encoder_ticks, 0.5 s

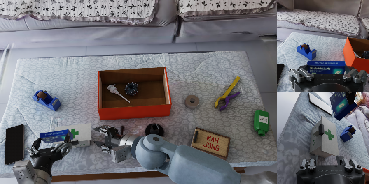R joints -19 62 -41 98 -11 -25 -22, 483 145 65, 44 68 -59, 77 5 64, 50. L joints 14 -10 55 -135 -83 -14 -56, 448 263 172, 87 1 -50, 7 -99 10, 93. Camera 116 -3 967, 52 -2 -85, -5 -100 0
1829,2753,1581,3162,1924,1769,1799,50,2212,1931,2679,511,1108,1894,1411,93

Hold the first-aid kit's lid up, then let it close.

1817,2758,1598,3162,1908,1769,1785,50,2274,1916,2606,504,1115,1914,1390,91
